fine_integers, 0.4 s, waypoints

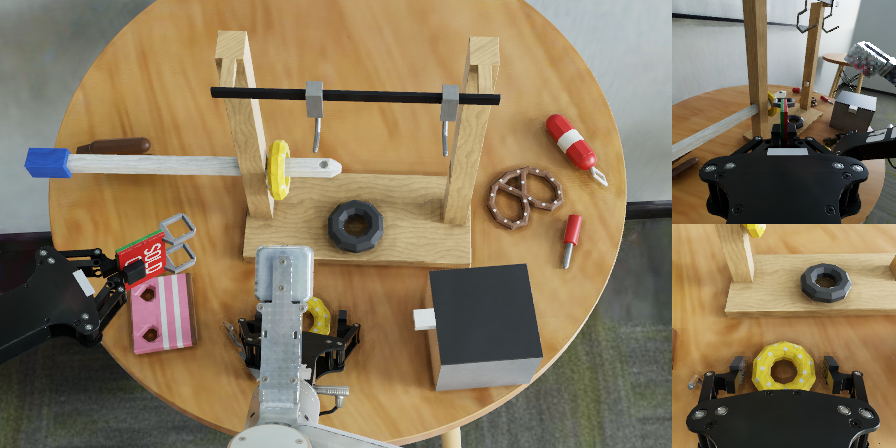R 476 63 18, 76 -3 -65, -4 -100 0, 69. L 479 200 140, 57 -80 -17, -81 -58 4, 6. Camera 150 3 877, 45 3 -89, 2 -100 -2
47625,6275,1802,28376,-646,13138,6916,47873,20011,14007,18168,-8907,14917,571

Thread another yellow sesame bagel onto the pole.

47745,6232,1572,28331,-636,13167,6960,47873,20010,14007,18169,-8909,14922,0
